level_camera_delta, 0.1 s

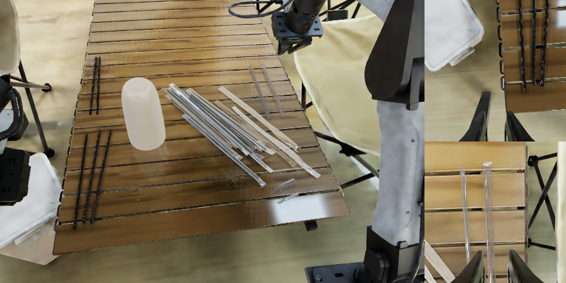R 197 431 611, -4 95 30, 99 -1 15, 21. L -276 414 212, -5 95 29, 100 3 8, 17. Camera 551, 4 80 60, 100 -5 0

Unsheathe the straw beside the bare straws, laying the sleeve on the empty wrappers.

R501484499505499501501 L505490504503503498501
